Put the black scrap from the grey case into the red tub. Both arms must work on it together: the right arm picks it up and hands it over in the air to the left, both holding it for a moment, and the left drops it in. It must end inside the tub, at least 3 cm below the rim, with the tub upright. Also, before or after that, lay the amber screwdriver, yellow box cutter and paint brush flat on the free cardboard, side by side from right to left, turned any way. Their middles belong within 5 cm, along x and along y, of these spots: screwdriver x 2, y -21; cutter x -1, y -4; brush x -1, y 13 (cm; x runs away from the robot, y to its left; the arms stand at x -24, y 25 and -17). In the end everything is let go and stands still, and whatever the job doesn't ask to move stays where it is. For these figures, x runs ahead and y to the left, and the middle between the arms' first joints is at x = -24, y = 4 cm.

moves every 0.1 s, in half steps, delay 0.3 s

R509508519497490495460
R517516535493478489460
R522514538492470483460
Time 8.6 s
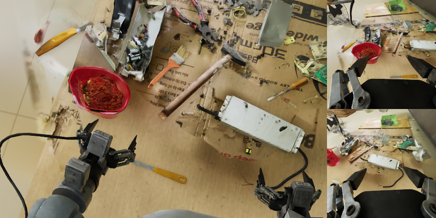C574 R569747283504560580600502493101e566667140 L472745309531558576593500462102e415667174

R520512530489468482460
R515510527489466482467
R515508527490466484479
R512512526488466484492
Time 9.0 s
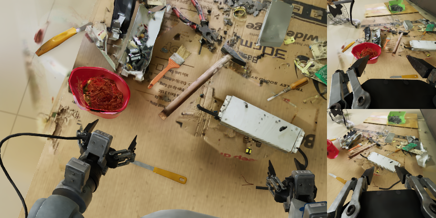C574 R571750289496564576599495510055e577670146 L472745309531558576593500462102e415667174

R515512527489466482500
R515510527489466482500
R514512525489466482500
R515512527489466482500
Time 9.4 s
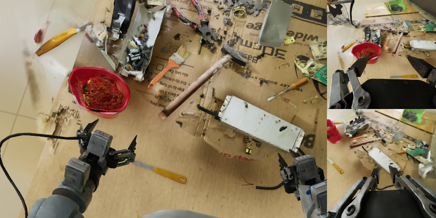C574 R573752295485572567591484538028e596672158 L472745309531558576593500462102e415667174

R514514525488466482500e574484577
R516512525490468484500e566484577
R518514524489466482500
R514516523489466482500
